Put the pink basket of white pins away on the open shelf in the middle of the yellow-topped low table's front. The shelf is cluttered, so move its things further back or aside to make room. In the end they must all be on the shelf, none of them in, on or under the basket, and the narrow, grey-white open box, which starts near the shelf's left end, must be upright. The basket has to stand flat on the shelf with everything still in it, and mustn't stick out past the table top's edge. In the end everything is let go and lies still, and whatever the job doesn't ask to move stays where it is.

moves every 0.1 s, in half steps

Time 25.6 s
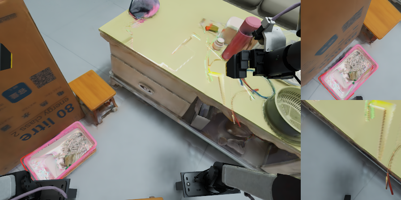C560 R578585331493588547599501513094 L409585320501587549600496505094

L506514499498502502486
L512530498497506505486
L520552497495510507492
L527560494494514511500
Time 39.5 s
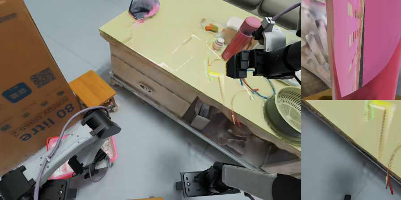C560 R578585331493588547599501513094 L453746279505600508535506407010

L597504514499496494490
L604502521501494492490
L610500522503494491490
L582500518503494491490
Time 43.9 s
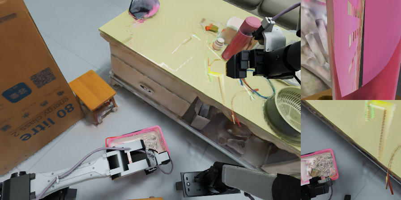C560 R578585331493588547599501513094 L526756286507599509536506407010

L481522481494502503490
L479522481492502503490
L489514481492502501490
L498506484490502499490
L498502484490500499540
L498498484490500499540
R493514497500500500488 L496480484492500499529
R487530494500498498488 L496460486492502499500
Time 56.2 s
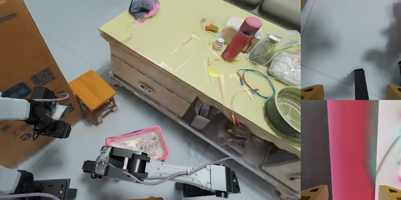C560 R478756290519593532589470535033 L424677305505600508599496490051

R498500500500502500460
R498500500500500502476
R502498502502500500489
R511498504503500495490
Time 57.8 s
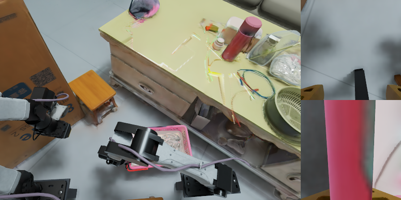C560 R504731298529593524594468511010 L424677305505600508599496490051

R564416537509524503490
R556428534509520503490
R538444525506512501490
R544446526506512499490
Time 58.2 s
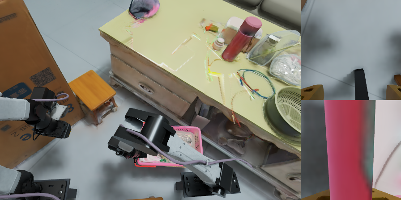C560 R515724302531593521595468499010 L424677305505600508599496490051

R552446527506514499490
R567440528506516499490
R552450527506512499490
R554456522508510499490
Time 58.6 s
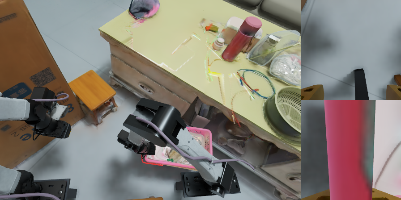C560 R525718304533593518594469490010 L424677305505600508599496490051

R562460521508508499490
R576456523506510497490
R566460521505506493490
R567468516505504493490
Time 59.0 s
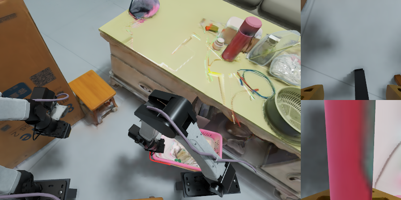C560 R536715305534593514593469481010 L424677305505600508599496490051

R571472514507506495490
R585472514507508493490
R572472509506504489490
R573480503506502489490
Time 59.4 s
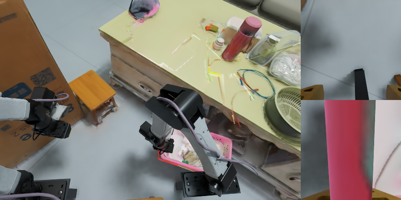C560 R548714305534593512592469474010 L424677305505600508599496490051

R575486501509500491490
R581488500509502491490
R589492489504500487490
R597498475500498486490
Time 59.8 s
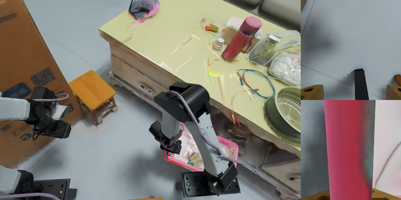C560 R557714305531594513591474467010 L424677305505600508599496490051

R585502473498494484490
R593504462493492483490
R600500455491488483490
R583496461491488483490
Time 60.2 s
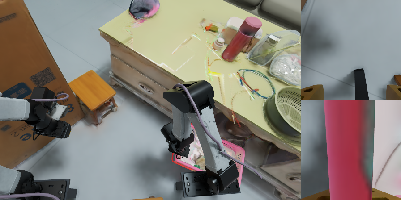C560 R567717302530594513591476465010 L424677305505600508599496490051

R580492454487484484490
R573490459490484485490
R567490464492486487490
R563490458488484488490
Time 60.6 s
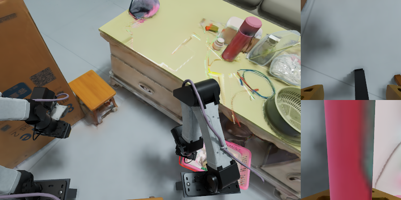C560 R575717299529595513591476467010 L424677305505600508599496490051

R556490457488482488490
R551490462488484490490
R545490465488484488490
R542488468490488489490
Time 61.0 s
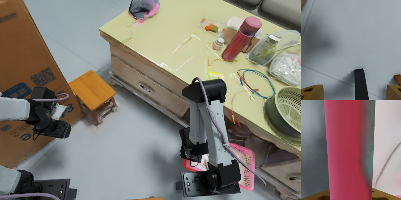C560 R580718296527595512593477471010 L424677305505600508599496490051

R538488472494492489490
R538488472495498491490
R538488470495500491490
R534486471495500491490
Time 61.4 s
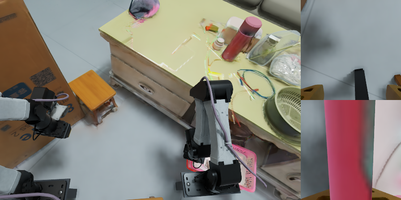C560 R583718295526596512593479469010 L424677305505600508599496490051

R526486472494496489490
R520486475494496487490
R519488479494496487490
R519486481494496487490
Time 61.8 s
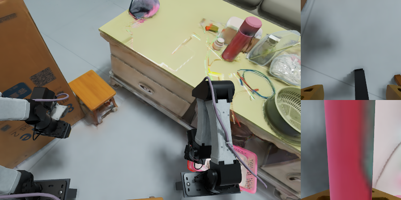C560 R583718295525596512593480469010 L424677305505600508599496490051

R520486483496496486490
R520486485496496486490
R520488483496498488490
R517490491499498490490
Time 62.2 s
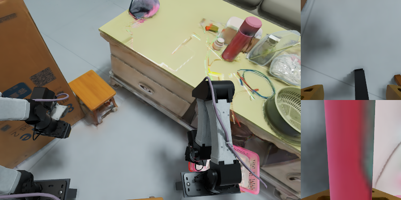C560 R584717292528596510593476471010 L424677305505600508599496490051

R512494496499500492490
R508498501
R505498503
hold
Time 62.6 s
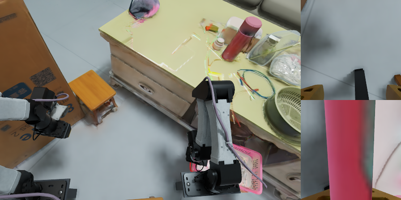C560 R586716292530595510592474472010 L424677305505600508599496490051

R499500504
R499500504
R499500504
R499500506
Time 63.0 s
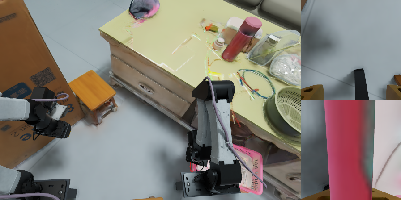C560 R586716292531595510592473472010 L424677305505600508599496490051

R499500506
R499500506
R499500506
R493502507503496510490
R489506510503490520490
R495504505500486516490
R501504492494480511490
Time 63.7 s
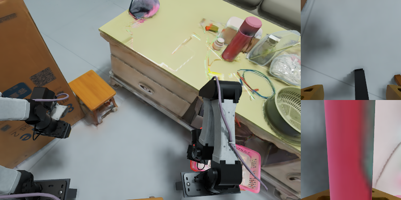C560 R587716295526596514593479470010 L424677305505600508599496490051

R506502485491476507490
R510500486491474505490
R510500488491470507490
R511500494493468507490
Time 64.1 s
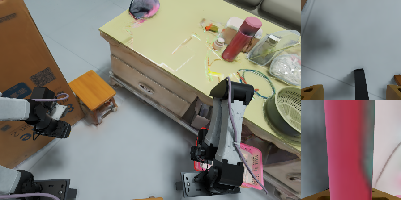C560 R590716294524596513595479476010 L424677305505600508599496490051

R513498504495466507490
R512496512495462505490
R515492522497458505490
R517490530499456504490
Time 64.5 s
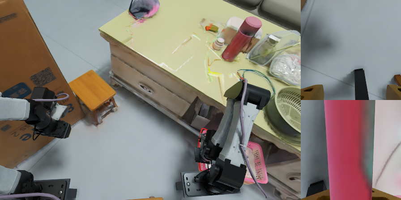C560 R594715293522597510597480489010 L424677305505600508599496490051

R519490536501454504490
R520492539502454502490
R525492543504454501490
R528492550506454501490
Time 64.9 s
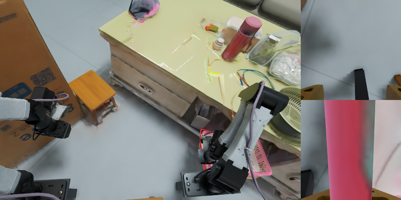C560 R597714291520598505598480504010 L424677305505600508599496490051

R533490558510450502490
R536490567514448502490
R541492573517448504490
R544492576519448503490
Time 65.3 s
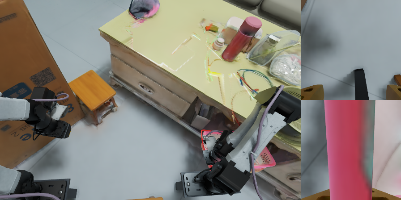C560 R603713291519598503596481519010 L424677305505600508599496490051

R549492582523448505490
R551492585527448504490
R551492587533446505490
R554492591537446505490
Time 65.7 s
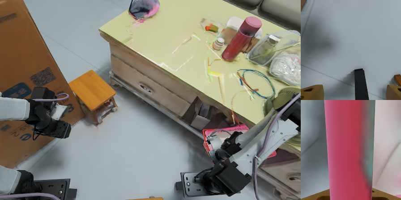C560 R609713292516598506593483533010 L424677305505600508599496490051

R552492591543446504490
R550490594549446503490
R547490588551446505490
R545492582551446505490
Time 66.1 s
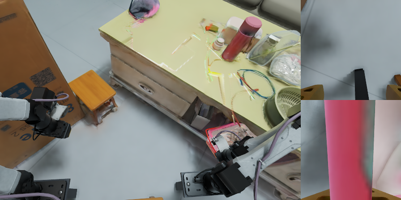C560 R617714295513598516588481544010 L424677305505600508599496490051

R540492579551444505490
R538492579553442504490
R534494578553446506490
R534494576553450506490
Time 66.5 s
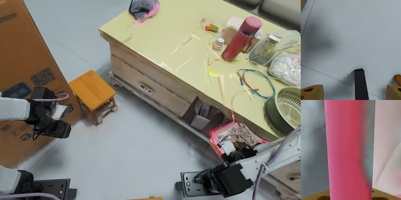C560 R623715295506597525582481554010 L424677305505600508599496490051

R527500571547462503490
R522504565543472502490
R511510559537478503490
R506512554535480505490
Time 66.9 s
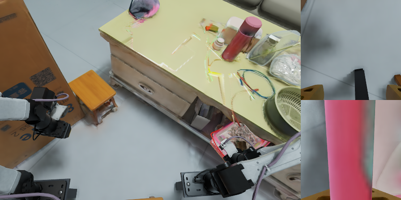C560 R626719294504596527579480557010 L424677305505600508599496490051

R502512552533482505490
R500502555535482505490
R500500553533484503490
R495502549529486506490
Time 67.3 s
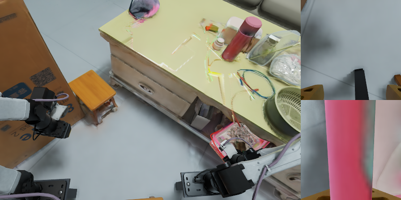C560 R627720294504596528579480558010 L424677305505600508599496490051

R493504546527486506490
R490508540525488506490
R487510536523488507490
R487510534521490507490
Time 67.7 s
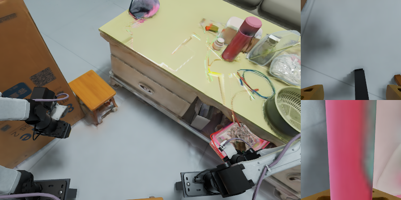C560 R627721294504596528578480559010 L424677305505600508599496490051

R487508536521490507490
R487506536521490507490
R487506536521490507490
R489506536521490507490
R487506536521490507490
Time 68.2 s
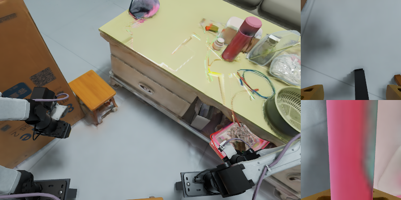C560 R627722294503596528578480559010 L424677305505600508599496490051

R489500534521492507490
R489496532521492507490
R488494530519492505490
R490494530519492505490
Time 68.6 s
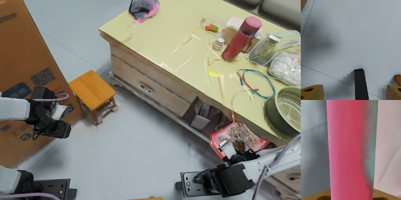C560 R627723295502595530578480559010 L424677305505600508599496490051

R490492528517492506490
R490492526515494504490
R491490524515496504490
R491490522513496504490
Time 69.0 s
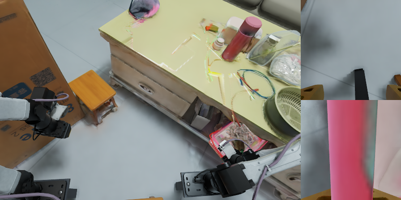C560 R626723296500594533578479559010 L424677305505600508599496490051

R494492517510498502490
R498494512506498501490
R501496506
R504496501
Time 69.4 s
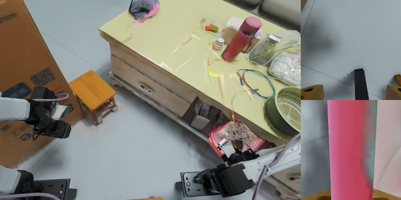C560 R625722298498593537577478560010 L424677305505600508599496490051

R504498497
R506498497
R506498497
R504498497
R504498497
R504498497
R504498497
R504498497
R504498497
R506502489492502499490
R510506482488502500490
R511506482488502500490
R511510480486502498490
R509514476484502500490
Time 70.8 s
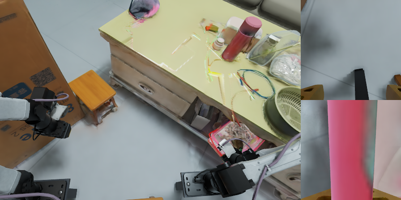C560 R625722297498593536576478561010 L424677305505600508599496490051

R504516473482504503490
R502520471480504503490
R497522468478506503490
R498520470480506503490
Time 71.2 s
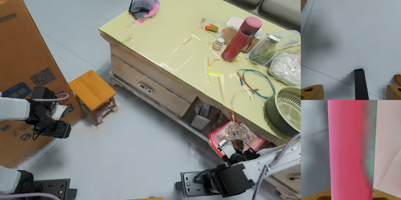C560 R626723296498595533575480563010 L424677305505600508599496490051

R494518473482506505490
R494518475484508504490
R494518475484508504490
R494518475484508504490
R494518475484508504490
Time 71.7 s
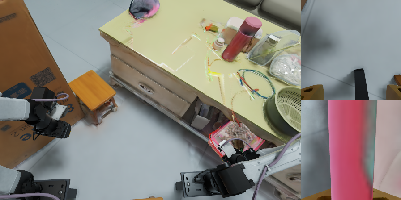C560 R626723296498595532575480563010 L424677305505600508599496490051

R494518475484506504490
R494516477486506504490
R495516479488506502490
R495514479488506502490
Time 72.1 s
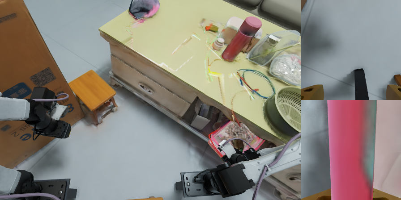C560 R626723296497595531575482563010 L424677305505600508599496490051

R495514479488506502490
R495514479488506502490
R495514479488506502490
R495514479488506502490
R495514479488506500490
R495514479488506500490
R495514479488506502490
R498512484494506501540
R505510491502506498540
R525502504513506492540
R548490523524508486526
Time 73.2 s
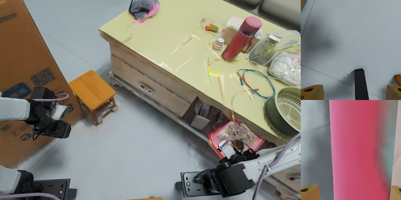C560 R628725295500595531576480562062 L424677305505600508599496490051

R568480532536508483518
R575474539544508481506
R549478531535506489500
R547476531537504488500
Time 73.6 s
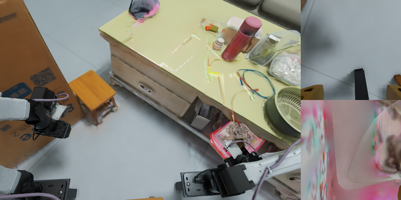C560 R638723299511590543576464555074 L424677305505600508599496490051

R566468537542506484500
R559468532538504486500
R563464531540504484500
R563462531544504481500
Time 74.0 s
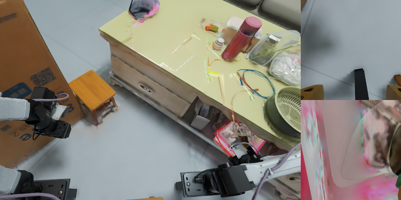C560 R647720302521581555573450546075 L424677305505600508599496490051

R571460530549506477500
R571458526553506476500
R564462523553506478500
R555466518550504482500
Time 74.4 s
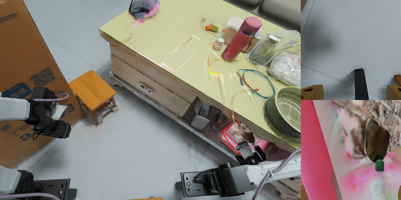C560 R660716305538562568565429529075 L424677305505600508599496490051

R533474515539500492500
R528474514531498491500
R530476512527498488500
R534476511524498486500
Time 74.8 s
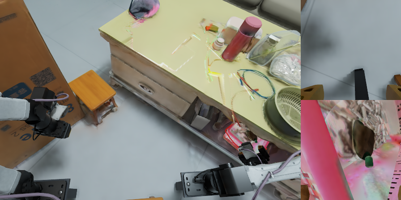C560 R666714306543551575560422518075 L424677305505600508599496490051

R531478507523498489500
R521482503517498493500
R517484504512496496500
R517484504508496497500
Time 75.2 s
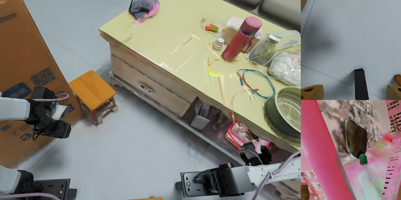C560 R669713307545545577558420514075 L424677305505600508599496490051

R523482505507496495500
R525482504505496493500
R527480504505496491500
R521480503505496493500
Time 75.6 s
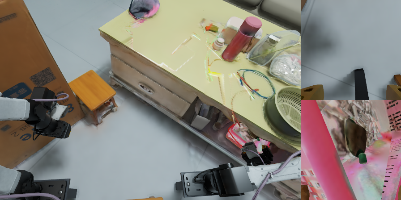C560 R671713308545545577557419514075 L424677305505600508599496490051

R517480504505496493500
R514482502505496493500
R512482502503496493500
R512482502503496493500
R512482502503498493500
R512482502503498493500
R510482501503498493500
R510484501503498495500
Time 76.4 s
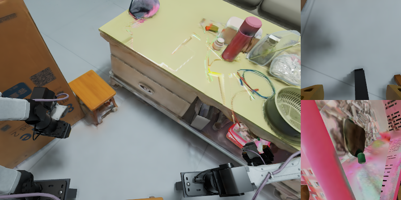C560 R671712308545544578557419514075 L424677305505600508599496490051

R508486501
R509486503
R509488503
R507490503
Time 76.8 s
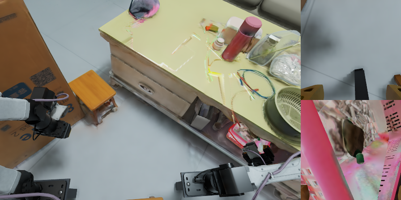C560 R672712308544543578556418513075 L424677305505600508599496490051

R506490501
R504492501
R502496502
hold
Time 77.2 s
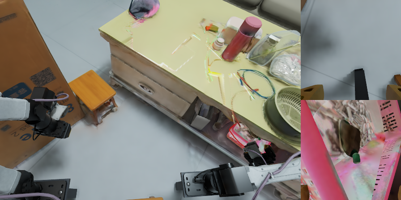C560 R672711308545542579555417513075 L424677305505600508599496490051

hold
hold
R487494482
R476486461
R461478441
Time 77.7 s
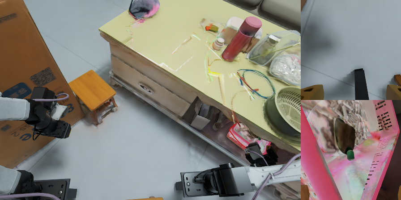C560 R673707305546541579553416512075 L424677305505600508599496490051

R448486437
R441494446499496504500
R443498458499496504500
R452504475499496506500
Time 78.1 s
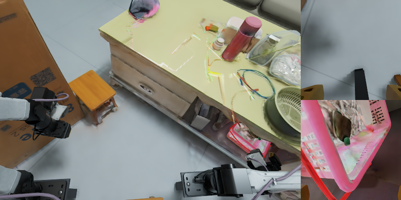C560 R669703296548540578552415512075 L424677305505600508599496490051

R457508480499496508500
R459508482499496508500
R459508480499498508500
R461508482499498508500
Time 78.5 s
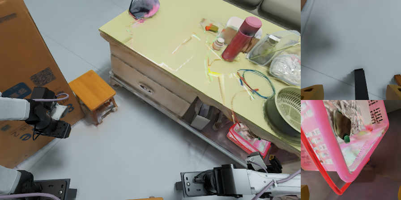C560 R667701293547540579551415512075 L424677305505600508599496490051

R459510486499498510500
R461510486499498510500
R461510486499498508500
R463510485499498508500
